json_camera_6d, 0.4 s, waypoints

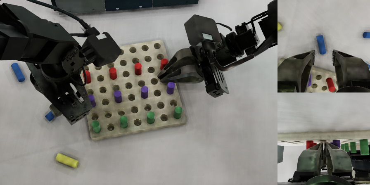R 52 -29 756, -82 37 44, 17 89 -43, 2. L -153 16 716, -20 39 90, -58 -79 21, 31. Camera 702, 0 -42 -91
{"right": {"position": [0.052, -0.029, 0.756], "rotation": [0.546, 0.279, 0.790, 0.171, 0.886, -0.431], "gripper": 0.002}, "left": {"position": [-0.153, 0.016, 0.716], "rotation": [-0.793, 0.473, -0.385, -0.575, -0.789, 0.214], "gripper": 0.031}}

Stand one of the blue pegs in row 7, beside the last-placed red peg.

{"right": {"position": [0.052, -0.018, 0.764], "rotation": [0.569, 0.271, 0.776, 0.187, 0.877, -0.443], "gripper": 0.002}, "left": {"position": [-0.154, 0.023, 0.732], "rotation": [-0.637, 0.466, -0.614, -0.731, -0.619, 0.289], "gripper": 0.031}}
